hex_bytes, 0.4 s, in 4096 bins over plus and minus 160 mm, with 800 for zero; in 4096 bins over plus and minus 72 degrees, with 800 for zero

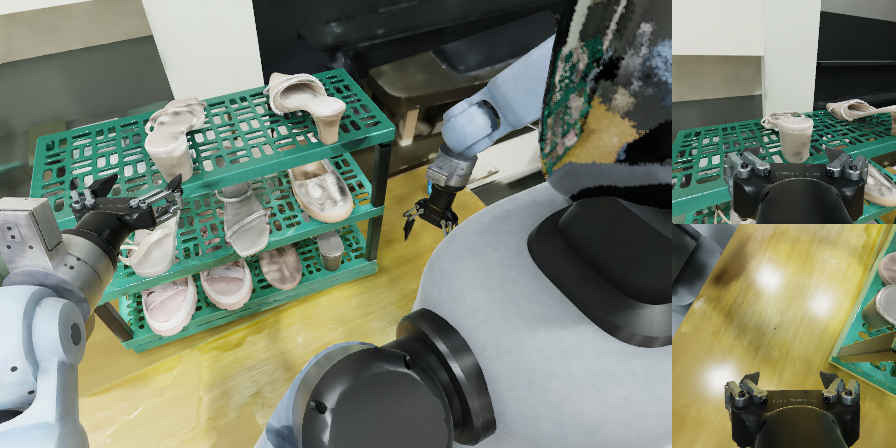R 195 725 556, -17 96 -21, -78 0 63, 83. L -264 382 422, 0 25 97, 100 0 0, 89. Camera 887, 0 75 66, 100 0 0

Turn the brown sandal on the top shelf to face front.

8008008008008008002FA86B7CEA7E8B67F37D1209
